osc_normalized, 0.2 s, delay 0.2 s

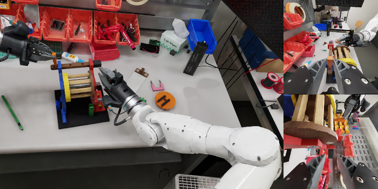R 581 11 178, 73 69 0, 0 0 100, 30. L 574 187 236, 24 -83 -50, -96 -29 3, 13. Camera -15 -8 858, 60 -15 -79, 0 -98 18

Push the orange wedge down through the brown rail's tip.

[0.000, 0.000, 0.000, 0.000, 0.000, 0.000, 0.28, 0.000, -0.004, -0.003, 0.000, 0.000, 0.000, 1.00]
